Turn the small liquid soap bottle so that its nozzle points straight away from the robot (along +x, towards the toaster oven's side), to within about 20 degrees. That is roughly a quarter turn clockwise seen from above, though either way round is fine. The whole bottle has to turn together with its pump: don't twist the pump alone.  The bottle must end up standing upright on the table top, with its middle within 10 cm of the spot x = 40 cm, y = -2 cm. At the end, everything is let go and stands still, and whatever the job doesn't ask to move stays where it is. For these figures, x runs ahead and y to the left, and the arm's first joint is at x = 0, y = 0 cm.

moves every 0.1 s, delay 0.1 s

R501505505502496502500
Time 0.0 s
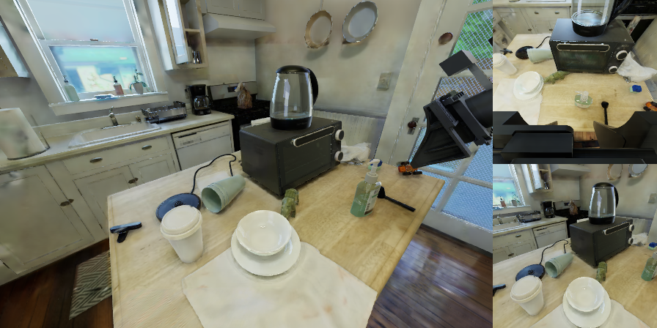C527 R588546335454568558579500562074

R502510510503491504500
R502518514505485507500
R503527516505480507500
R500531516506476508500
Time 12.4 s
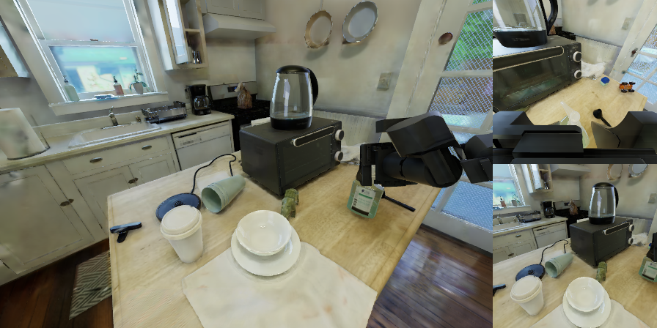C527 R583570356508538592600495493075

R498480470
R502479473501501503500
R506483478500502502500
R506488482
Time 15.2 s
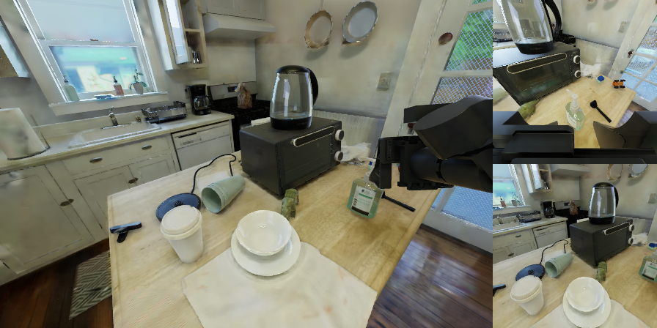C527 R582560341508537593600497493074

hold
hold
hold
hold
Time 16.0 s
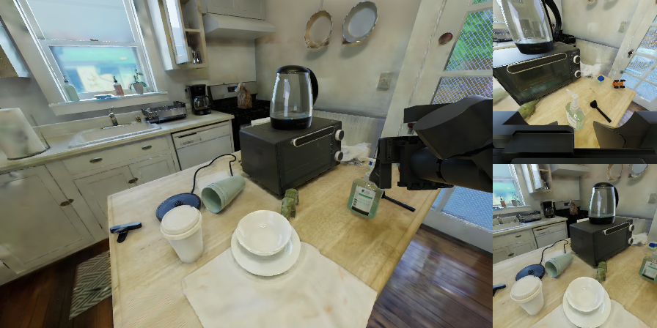C527 R582560341508537593600497493074

done
